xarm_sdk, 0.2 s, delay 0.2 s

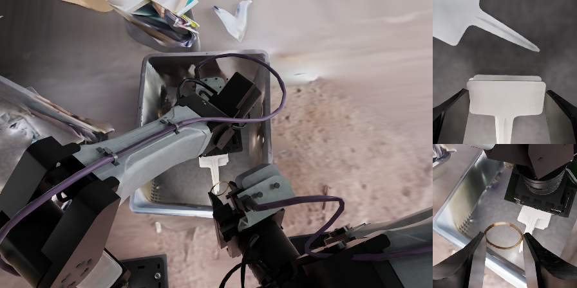R 99 1 264, 90 36 -25, 36 -93 -6, 31. L 253 -2 62, 42 -1 -91, 0 -100 1, 62. Camera -5 24 720, 37 -5 -93, -13 -99 0
right.set_servo_cartesian([99.0, 0.7, 264.4, -165.5, -75.0, 7.1])
right.set_gripper_position(298)
left.set_servo_cartesian([253.4, -1.9, 61.7, 179.1, -24.6, 0.4])
left.set_gripper_position(602)

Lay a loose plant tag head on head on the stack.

right.set_gripper_position(233)
left.set_servo_cartesian([247.1, 1.4, 44.4, 179.7, -24.1, -0.3])
left.set_gripper_position(201)
